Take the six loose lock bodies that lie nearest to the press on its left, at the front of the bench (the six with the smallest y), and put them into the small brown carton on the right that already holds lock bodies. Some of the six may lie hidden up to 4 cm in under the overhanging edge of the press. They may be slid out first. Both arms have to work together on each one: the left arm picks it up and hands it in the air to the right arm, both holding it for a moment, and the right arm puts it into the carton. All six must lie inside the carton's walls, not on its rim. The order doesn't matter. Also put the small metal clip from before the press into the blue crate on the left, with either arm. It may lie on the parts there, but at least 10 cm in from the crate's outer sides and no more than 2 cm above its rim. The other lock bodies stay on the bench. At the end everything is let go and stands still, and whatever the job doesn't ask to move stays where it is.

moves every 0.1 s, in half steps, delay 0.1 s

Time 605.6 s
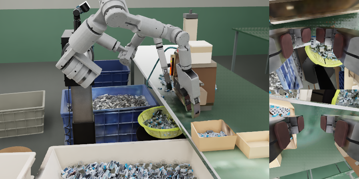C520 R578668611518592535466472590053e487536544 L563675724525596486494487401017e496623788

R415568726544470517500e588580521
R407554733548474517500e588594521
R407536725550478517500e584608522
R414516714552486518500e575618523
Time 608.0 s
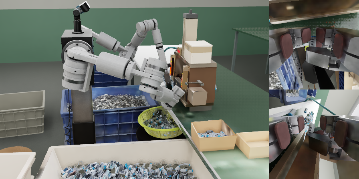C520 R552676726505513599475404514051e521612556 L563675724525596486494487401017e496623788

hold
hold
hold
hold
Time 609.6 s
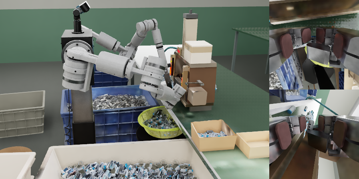C520 R554676726505514599475404515033e521610556 L563675724526596486494487401017e496623788

R500500502500500500496
R500500502500500500492
R500500502500500500495
hold
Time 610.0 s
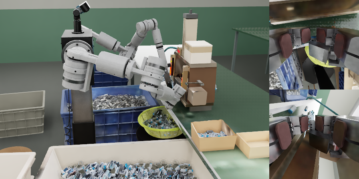C520 R554676726505514599475404515020e521611556 L563675724526596486494487401017e496623788

hold
hold
hold
hold
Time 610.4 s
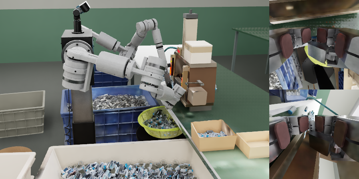C520 R554676727505514599475404515017e521611557 L563675723525596486494487401017e496622788

hold
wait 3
L500500500498500502522
L500500500498500502522
L502498500500498500505
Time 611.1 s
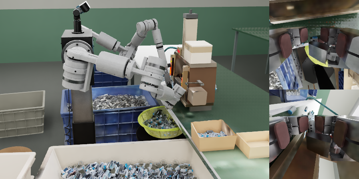C520 R554676727505514599475404515017e521611557 L563675724525596486494487401037e496622789

hold
L500492500
L501482504
L499476504500500500507
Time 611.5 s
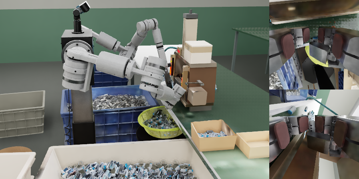C520 R554676727505514599475404515017e521611557 L563674725525596486495487401036e496622789

L495472503
L495472503
L495472503
L495472503500500500507
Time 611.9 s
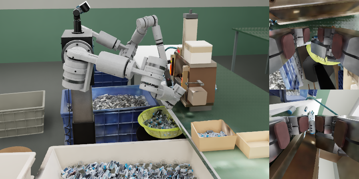C520 R554676727505514599475404515017e521611557 L563669726525596486495487401036e497618789

L495470503
L498480502
L500492500
L500498500500498500506
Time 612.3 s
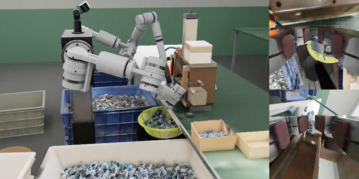C520 R554676727505514599475404515017e521611557 L562664726525596486494487401034e498615788

hold
hold
hold
L500500500500500500506
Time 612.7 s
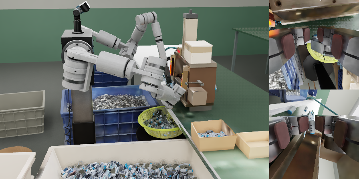C520 R554676727505514599475404515017e521611557 L562664726525596486495487401034e498615788

hold
hold
hold
L500500500500500500506
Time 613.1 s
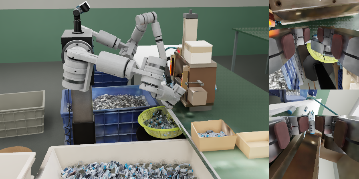C520 R554676727505514599475404515017e521611557 L562664726525596486495487401033e498615788

L500500500500500500505
hold
hold
L500500500500500500507
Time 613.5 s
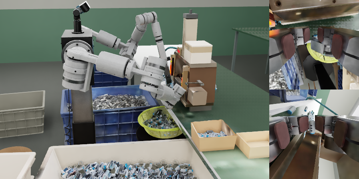C520 R554676727505514599475404515017e521611557 L562664726525596486495487401034e498615788

hold
hold
hold
L500500500500500500505
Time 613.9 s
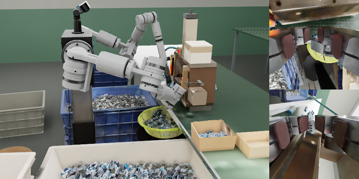C520 R554676727505514599475404515017e521611557 L562664726525596486495487401035e498615788

R496500497500498500500e500496500
R488498488496494497500e502478498
R481498475489488494500e503450494
R476500458481482491500e503424492 L500500500500500500507
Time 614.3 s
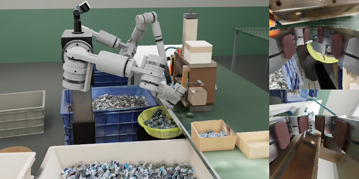C520 R553676725502516599473405517017e521606556 L562664726525596486495487401035e498615788

R475502438474480486500e497402490
R485510411468480485500e490384486
R501518381460482486500e478374485
R524522348452488485500e464366483 L500500500500500500508
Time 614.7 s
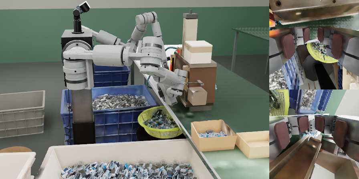C520 R548678709490537592463413531017e519586554 L562664726525596486495487401036e498615788

R549516317448494482500e449360478
R571502292444504482500e434364478
R589490266442514481500e421370474
R599466250444522482500e411382475 L500500500500500500506
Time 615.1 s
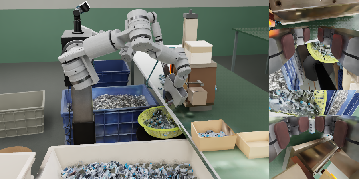C520 R559681668495572569455436563017e508558549 L562664726525596486495487401037e498615788

R600442242446528482500e404396476
R595418251453532479500e402412476
R583410263458536480500e402426476
R564406295466534481500e412444479 L500500500500500500507
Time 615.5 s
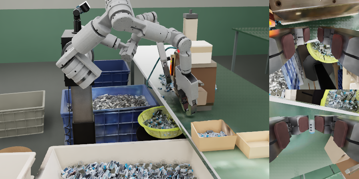C520 R578669613518592536467471590017e489537544 L562664726525596486495487401036e498615788

R545414327474530482500e424458483
R526432374484522488500e443472488
R513458425491514493500e467484493 L500500500500500500507
R506484475496506497500e488494496
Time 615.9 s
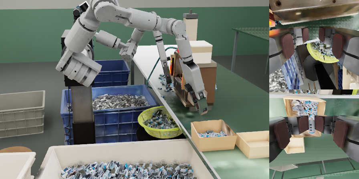C520 R586654580532594515483490598017e475529541 L562664726525596486495487401040e498615788

R501498496
hold
L500500500500500500509
hold
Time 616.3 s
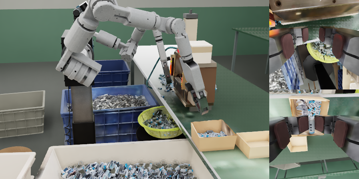C520 R587653578533594513485491598017e474528541 L562664726525596486495487401040e498615788

hold
hold
L500500500500500500507
hold
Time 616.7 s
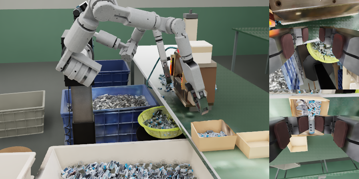C520 R587653578533594513485491598017e474528541 L562664726525596486495487401040e498615788

hold
L500500500500500500505
hold
hold
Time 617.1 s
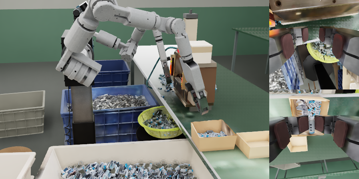C520 R587653578533594513485491598017e474528541 L562664726525596486495487401037e498615788

hold
L500500500500500500506
hold
hold
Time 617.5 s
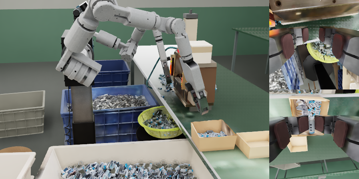C520 R587653578533594513485491598017e474528541 L562664726525596486495487401036e498615788

L500500500500500500505
R518532501e520508505 L500500500500500500505
R550606505e568532516
R557666510e599554525
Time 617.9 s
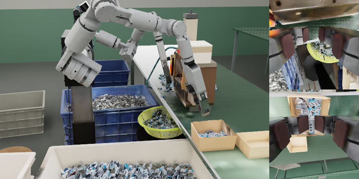C520 R591658579534593514485491598017e478530542 L562664726525596486495487401034e498615788

R535644509e580550522 L500500500500500500507
R504572503e537524509
R498516500
hold
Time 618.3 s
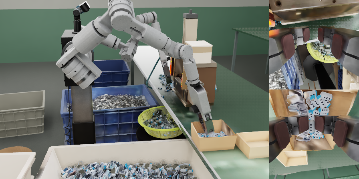C520 R596681580532594513485491598017e491538545 L562664726525596486495487401033e498615788

L500500500500500500507
hold
hold
hold
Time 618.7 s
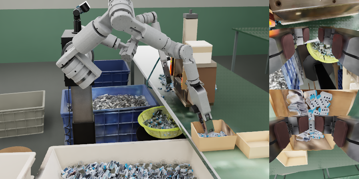C520 R596681580532594513485491598017e491538545 L562664726525596486495487401033e498615788

L500500500500500500509
hold
hold
hold
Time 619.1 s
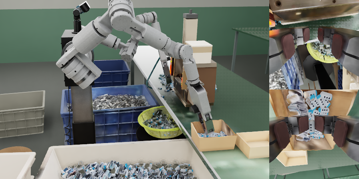C520 R596681580532594513485491598017e491538545 L562664726525596486495487401034e498615788

L500500500500500500505
hold
hold
L500500500500500500508
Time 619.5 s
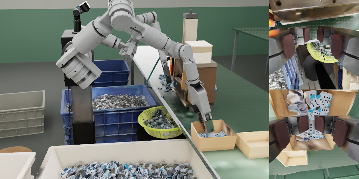C520 R596681580532594513485491598017e491538545 L562664726525596486495487401035e498615788

hold
hold
hold
L500500500500500500506
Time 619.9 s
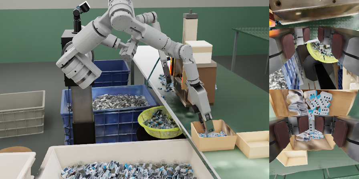C520 R596681580532594513485491598017e491538545 L562664726525596486495487401036e498615788

hold
hold
hold
L500500500500500500508
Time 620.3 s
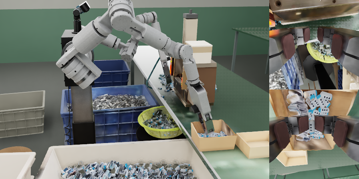C520 R596681580532594513485491598017e491538545 L562664726525596486495487401036e498615788

hold
hold
hold
L500500500500500500507
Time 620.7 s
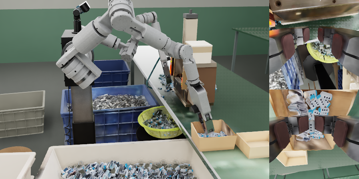C520 R596681580532594513485491598017e491538545 L562664726525596486495487401037e498615788

R500500500500500500520
R500500500500500500520
R500488500500500500505
R498476500 L500500500500500500505
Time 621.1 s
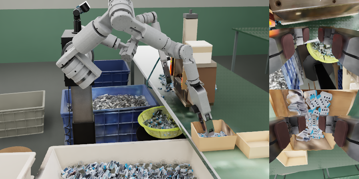C520 R596681580532594513485491598036e491538545 L562664726525596486495487401038e498615788

R498470500
R498474500
R498474500500500498517 L500500498500500500508
R494474499500500500517
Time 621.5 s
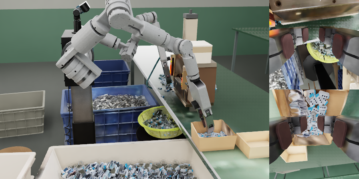C520 R596675580533594513485492598042e489536544 L562664726525596486495487401040e498615788

R494472499500500500505
R496472501
R496472499 L500500500500500500508
R496476499
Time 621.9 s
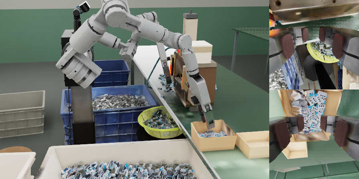C520 R595669580533594513485492599052e486534544 L562664726525596486495487401040e498615788

R492478499
R488476498 L500500500500500500505
R486476498 L500500500500500500505
R488474498
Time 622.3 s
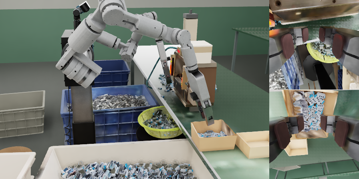C520 R593664579533593513485491599052e482532543 L562664726525596486495487401037e498615788

R488474496
R492482497 L500500500500500500510
R490482499
R486478498
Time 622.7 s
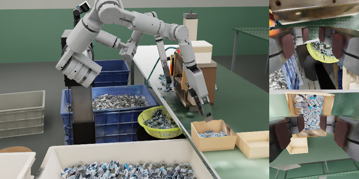C520 R591659579533593513485491599051e479531542 L562664726525596486495487401035e498615788

R486474498 L500500500500500500505
R486476496 L500500500500500500506
R486476498
R492482499
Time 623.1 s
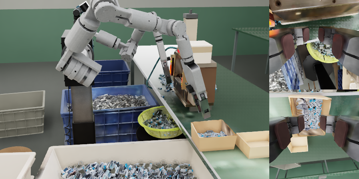C520 R588654578533593513485491599052e475529541 L562664726525596486495487401034e498615788

R498492500 L500500500500500500509
hold
hold
hold
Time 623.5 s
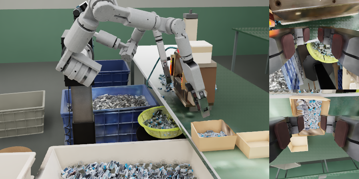C520 R587653578533593513485491599053e474529541 L562664726525596486495487401033e498615788

L500500500500500500505
hold
hold
hold
